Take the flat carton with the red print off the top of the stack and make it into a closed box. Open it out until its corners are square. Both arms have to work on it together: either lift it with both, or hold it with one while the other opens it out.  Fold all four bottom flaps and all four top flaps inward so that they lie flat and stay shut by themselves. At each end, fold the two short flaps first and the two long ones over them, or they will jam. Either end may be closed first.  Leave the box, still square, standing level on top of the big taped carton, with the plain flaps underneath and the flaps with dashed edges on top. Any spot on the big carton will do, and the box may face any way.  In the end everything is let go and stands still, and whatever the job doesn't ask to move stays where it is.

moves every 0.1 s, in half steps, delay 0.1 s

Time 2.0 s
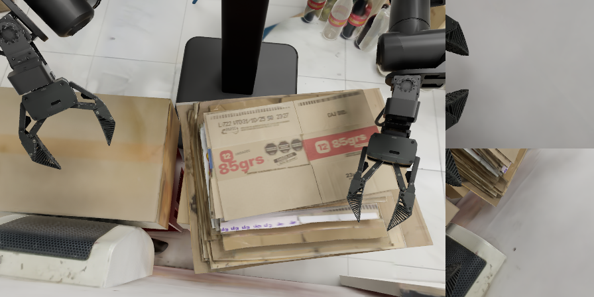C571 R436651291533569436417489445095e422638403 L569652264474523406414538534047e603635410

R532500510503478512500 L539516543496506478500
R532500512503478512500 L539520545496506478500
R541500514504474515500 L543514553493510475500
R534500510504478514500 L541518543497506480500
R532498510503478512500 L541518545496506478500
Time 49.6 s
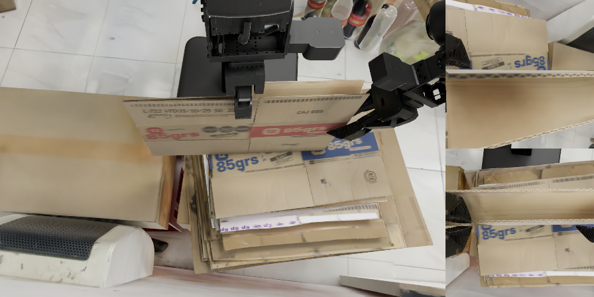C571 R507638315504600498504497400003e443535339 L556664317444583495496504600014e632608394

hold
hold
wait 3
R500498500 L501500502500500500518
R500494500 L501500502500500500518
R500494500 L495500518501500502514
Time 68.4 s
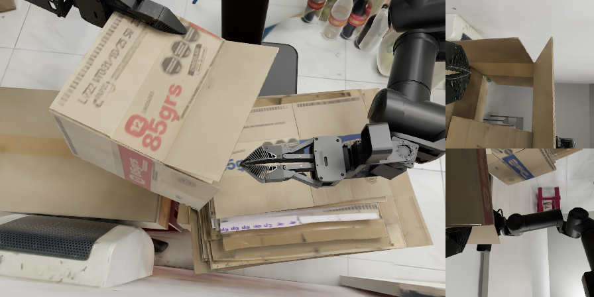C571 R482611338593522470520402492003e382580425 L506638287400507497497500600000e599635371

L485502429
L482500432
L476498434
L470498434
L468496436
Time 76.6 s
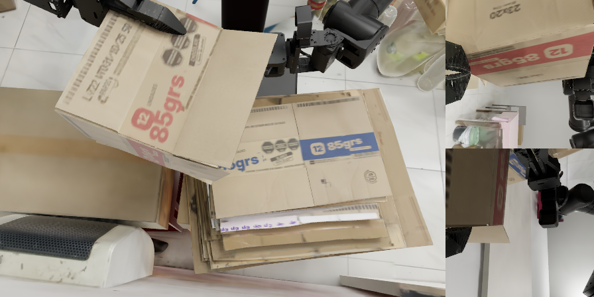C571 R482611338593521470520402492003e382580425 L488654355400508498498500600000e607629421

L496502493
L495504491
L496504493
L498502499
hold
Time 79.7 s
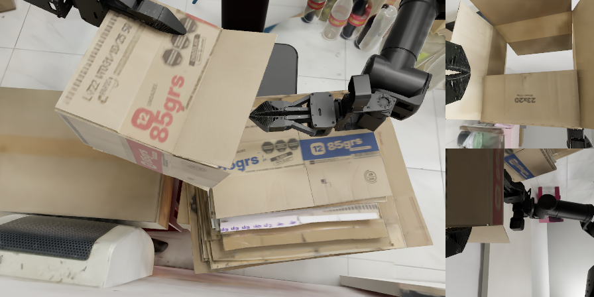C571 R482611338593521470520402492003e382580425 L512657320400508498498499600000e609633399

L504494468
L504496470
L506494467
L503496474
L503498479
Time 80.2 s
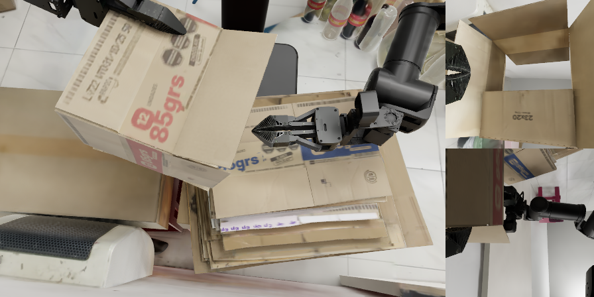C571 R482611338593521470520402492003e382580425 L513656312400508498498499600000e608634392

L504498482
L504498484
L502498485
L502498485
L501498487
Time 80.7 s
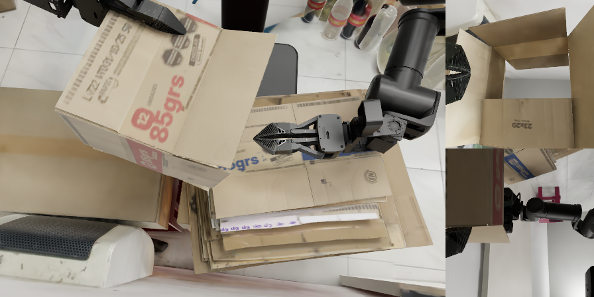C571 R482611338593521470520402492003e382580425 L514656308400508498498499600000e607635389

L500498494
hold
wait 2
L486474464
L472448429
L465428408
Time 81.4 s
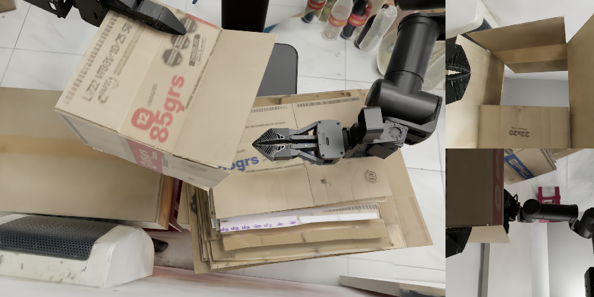C571 R482611338593521470520402492003e382580425 L512653303400508498498498600000e605635384

L464430406
L469452415
L474472426
L477486430
L486490454
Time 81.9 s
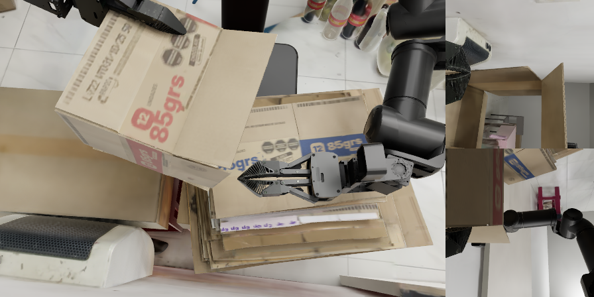C571 R482611338593521470520402492003e382580425 L505642282400507498498499600000e597634366

L472490464
L454496461
L448490460
L459488503
L464486543
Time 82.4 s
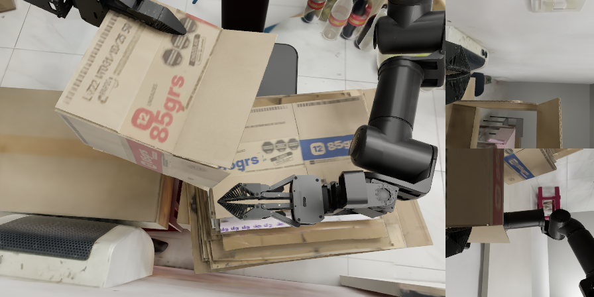C571 R482611338593521470520402492003e382580425 L495640273400507498498499600000e589632357

L470494556
L493500558
L514502560
L515502564
L506498569
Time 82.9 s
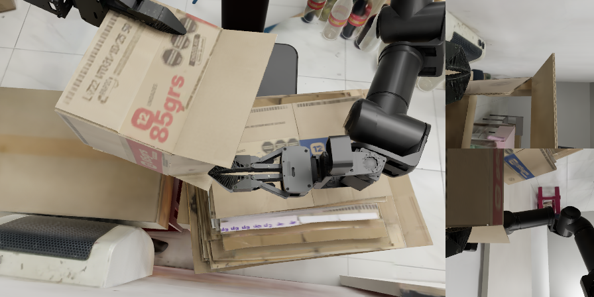C571 R482611338593521470520402492003e382580425 L492638286400507498498500600000e593635366

L490494571
L479494570
L463490564
L453490556
L468492536
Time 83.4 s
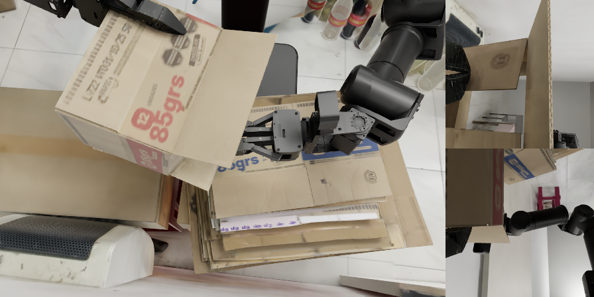C571 R482611338593521470520402492003e382580425 L487636302400508498498499600000e598637376

L475494523
L473496516
L477494514
L486496508
L500500500
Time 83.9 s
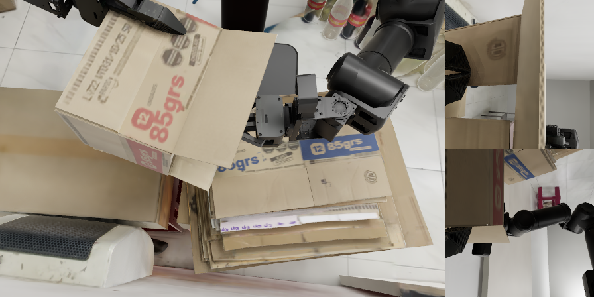C571 R482611338593521470520402492003e382580425 L481635307400508498498499600000e596638378

L510502497
L536506509
L558512522
L547512522
L527510540
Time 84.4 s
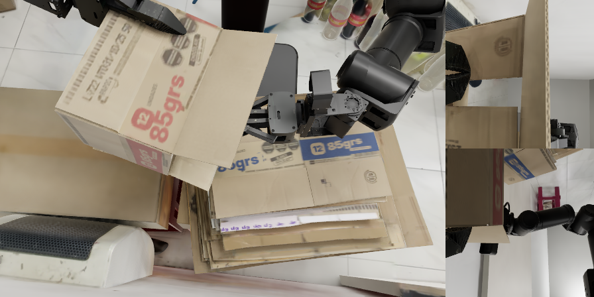C571 R482611338593521470520402492003e382580425 L488636310400507498498500600000e601637383

L519506561
L515508556
L501504558
L491500565
L492500548e501500535
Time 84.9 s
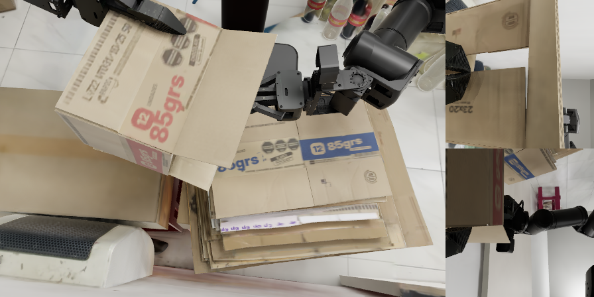C571 R482611338593521470520402492003e382580425 L491637323400508498498500600000e606635393

L489500520e491506513
L483496505
L484494502
L490494503
L502498499
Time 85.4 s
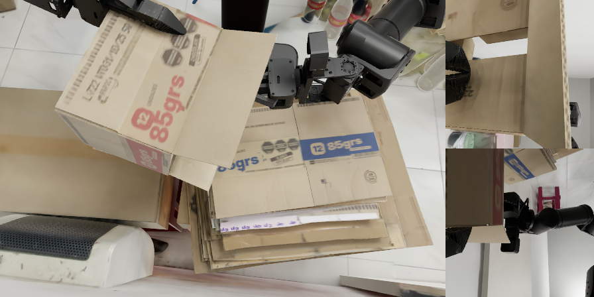C571 R482611338593521470520402492003e382580425 L487637327400508498498499600000e606635397

L508500498
L534508489
L559516480
L554518477
L547526475
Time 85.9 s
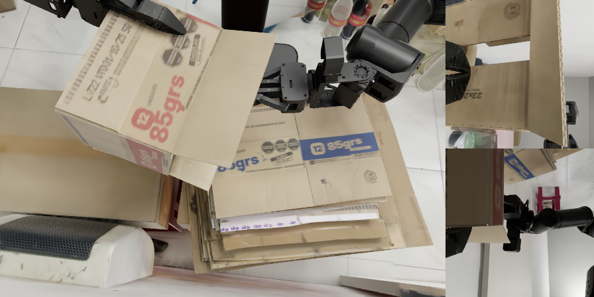C571 R482611338593521470520402492003e382580425 L494638325400507499499500600000e608634397

L550536470
L542536472
L533538470
L531538469
L529540467
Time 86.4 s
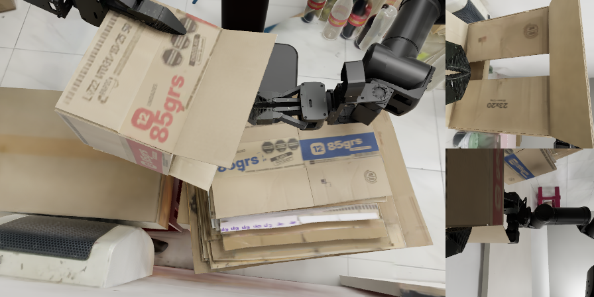C571 R482611338593521470520402492003e382580425 L504646319400507499499499600000e609633397

L516522481
L512518484
L513518486
L512522484
L511516487
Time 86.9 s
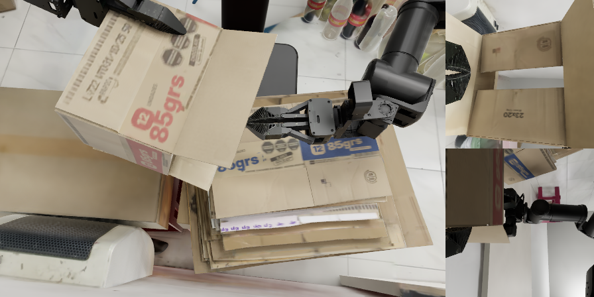C571 R482611338593521470520402492003e382580425 L509652315400507498498499600000e608634394

L510514489
L508512492
L506510492
L506510492
L506510492
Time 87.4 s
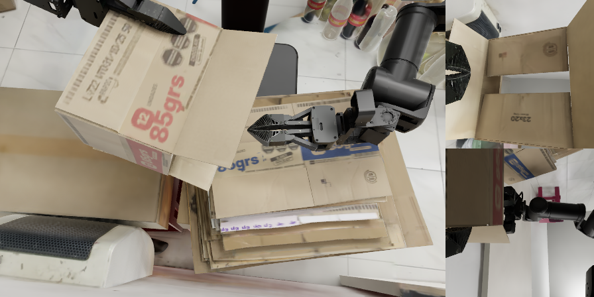C571 R482611338593521470520402492003e382580425 L511655312400507498498499600000e607635393

L505508495
L501504498
hold
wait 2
L488528495
L478554487
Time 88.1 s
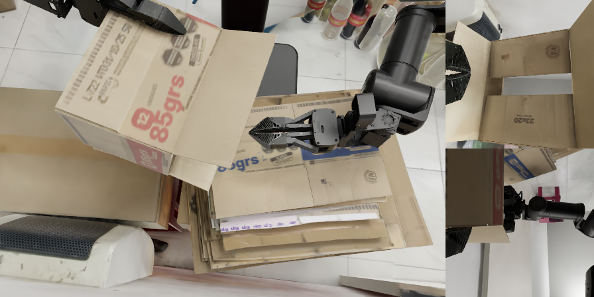C571 R482611338593521470520402492003e382580425 L511657311400508498498500600000e605636392

L478550489
L480550495
L478562504
L481558507
L481556507
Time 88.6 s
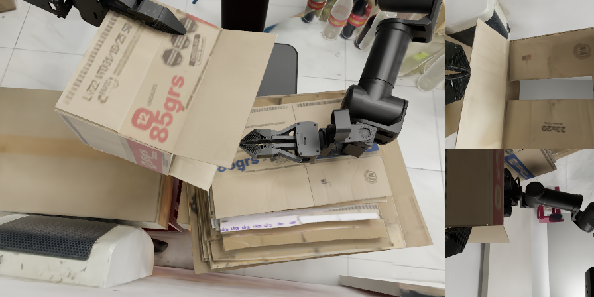C571 R482611338593521470520402492003e382580425 L506672311400508498498500600000e597640388

L477560506
L477554508
L461526510
L442506516
L453496517
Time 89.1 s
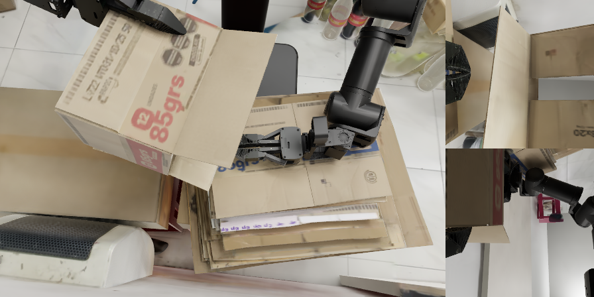C571 R482611338593521470520402492003e382580425 L498683313400508498498500600000e590642387

L478464512
L493434504
L510418497
L525422493e547482506
L519424495e544482503
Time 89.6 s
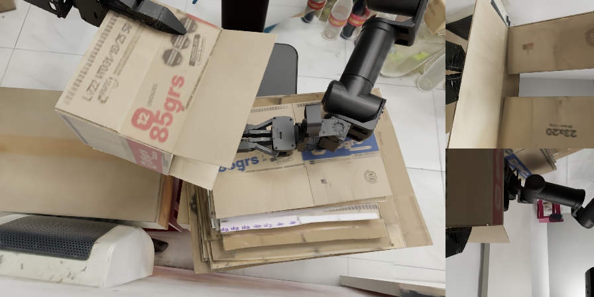C571 R482611338593521470520402492003e382580425 L495670314400507499498499600000e593642390

L504426501
L488426508
L477428508
L460434515
L449442520
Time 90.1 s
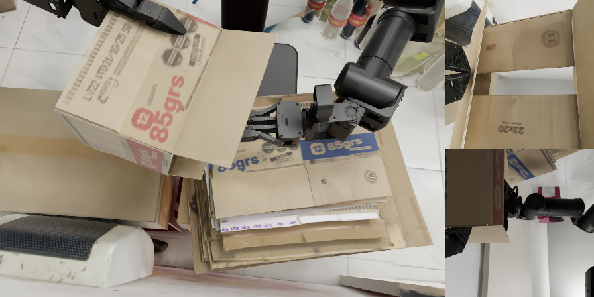C571 R482611338593521470520402492003e382580425 L493652314400508498498499600000e600639391

L453460519
L464474514
L479488508
L489492505
L499496502
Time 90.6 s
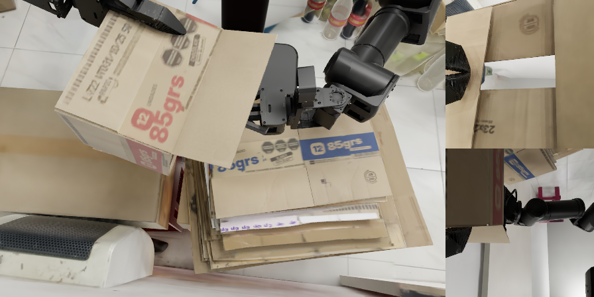C571 R482612338593521470520402492003e382580425 L484645317400508498498499600000e598639390

L506498500
L533496491
L559494480
L567498474
L566494476
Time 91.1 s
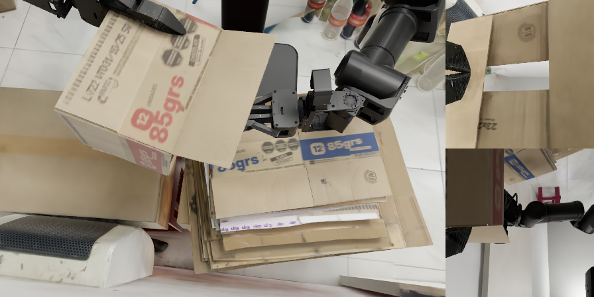C571 R482612338593521470520402492003e382580425 L491644315400507499499500600000e601638390

L567488478
L562486477
L564466476
L570444475
L560422478
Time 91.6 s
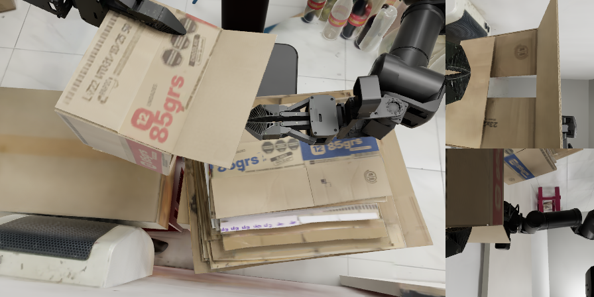C571 R482612338593521470520402492003e382580425 L508638310400507499499499600000e609633389

L545414482
L522402490
L505398497
L496394501
L496396501
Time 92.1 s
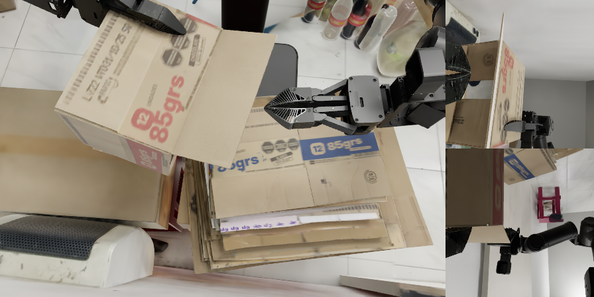C571 R482612338593521470520402492003e382580425 L515615307400507498498498600000e616627384

L475416507e494494456
L454434514e482504457
L451486519
L459536517
L471546514
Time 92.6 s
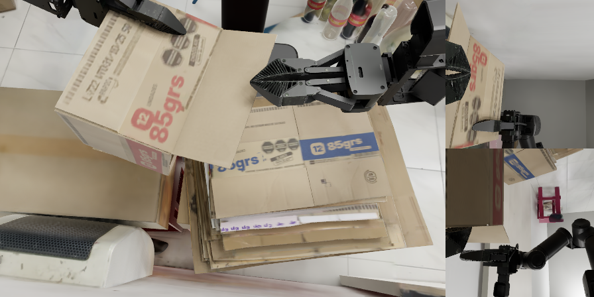C571 R482612338593521470520402492003e382580425 L507602309400508498498501600000e615626377

L494552508
L512564497
L510550499
L501548502
L493558504
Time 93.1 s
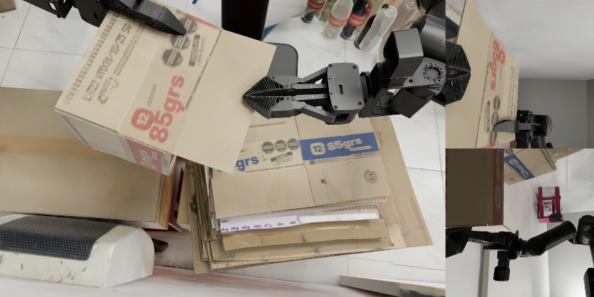C571 R482612338593521470520402492003e382580425 L506614310400508498498500600000e613629383

L480570510
L471568514
L458558520
L450550522
L467528515
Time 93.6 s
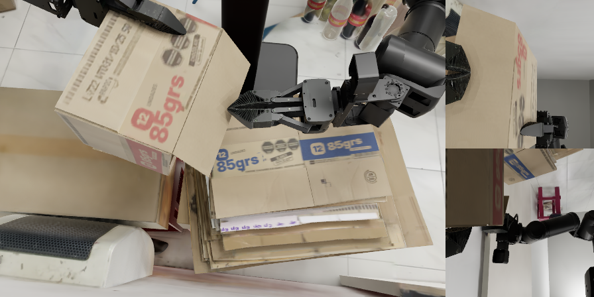C571 R482612338593521470520402492003e382580425 L499629312400508498498500600000e608633387

L463518516
L445518517
L459510517
L475498513
L477498506
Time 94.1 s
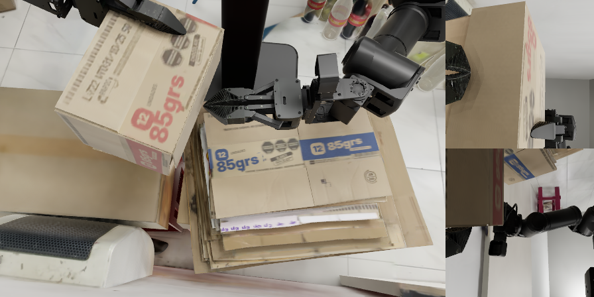C571 R482612338593521470520402492003e382580425 L489634316400508498498499600000e603637387

L479496508
L489496505
L499496502
L504498501
L533498493
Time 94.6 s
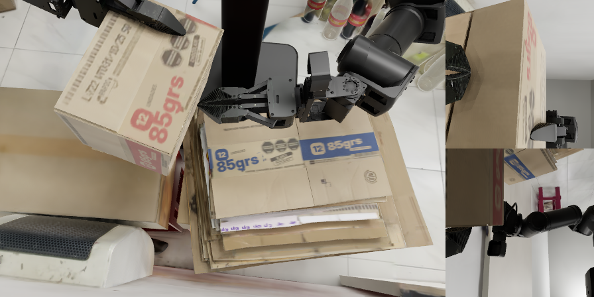C571 R482612338593521469520402492003e382580425 L486634316400508498498499600000e603637387

L560500484
L567508474
L567508474
L568508475
L562508477
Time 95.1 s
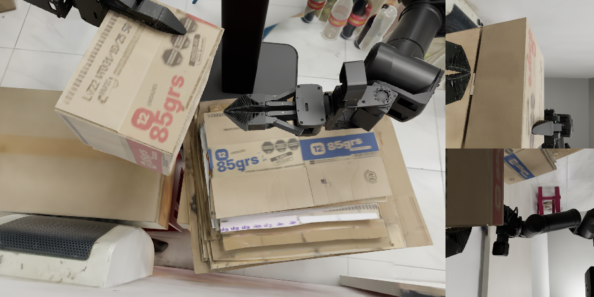C571 R482611338593521470520402492003e382580425 L500634312400507499499500600000e608634388

L540506485
L532504489
L533502491
L534504487
L528504490
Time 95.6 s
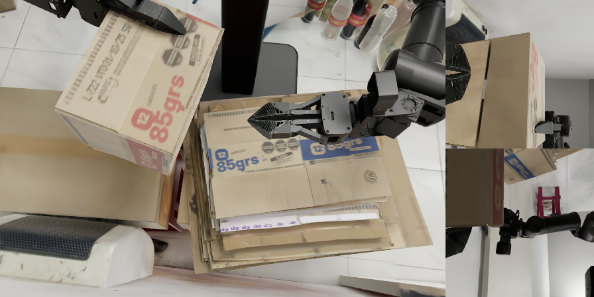C571 R482611338593521470520402492003e382580425 L510635309400507499499500600000e611632388

L523504492
L517502493
L515502496
L517500495
L517502495
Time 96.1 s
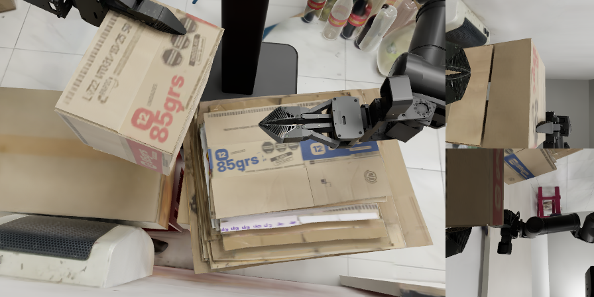C571 R482611338593521470520402492003e382580425 L515635307400507499499500600000e612631388

L515502494
L508502498
hold
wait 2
R482518488510510508498 L522498504501494498500
R463534477523518515498 L539496508500488494500
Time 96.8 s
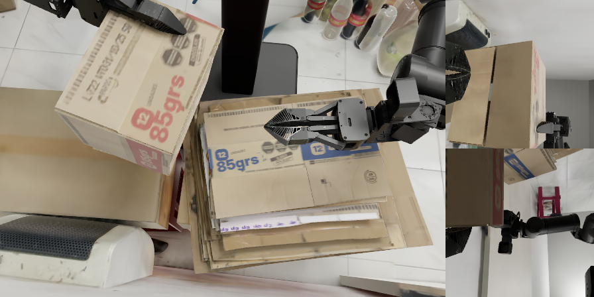C571 R481612337592523469521403491003e382580425 L518635306400508498498499600000e614630389

R453536471525522516498 L547498512502484491500
R450538470524524518498 L545500515502484491500
R453538471524524518498 L546500517502484491500
R456536475525522516498 L545500515504484493500
R456538475525522516498 L545500515504484491500
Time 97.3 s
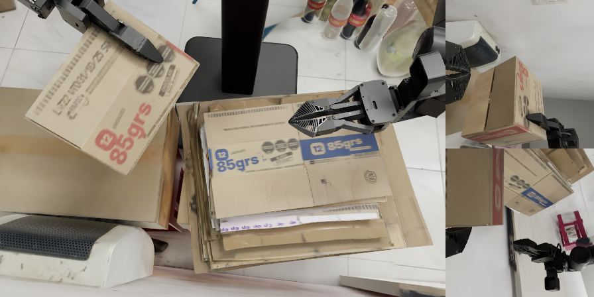C571 R470623330579546459532412464003e383579429 L529634309402514484483499599000e620623401

R456538475523522517498 L547500514502484491500
R458536476523520517498 L545498515502484491500
R458538476524520518498 L545498515504482493500
R458538476524520518498 L545496515502484493500
R460536476525520516498 L547498514502484491500
